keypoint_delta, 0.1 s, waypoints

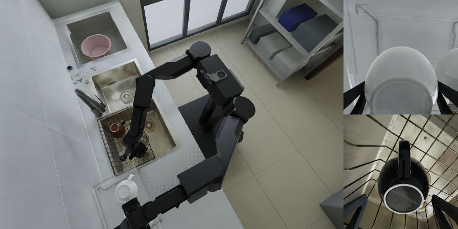R -215 1045 210, 1 100 -1, -81 2 58, 98. L -157 853 -129, -20 97 -12, -50 0 87, 94. Base. Camera 1221, 0 92 39, 100 0 0

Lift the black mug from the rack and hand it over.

R502522501499502499493498505 L500508500520500464480500536 B500500500
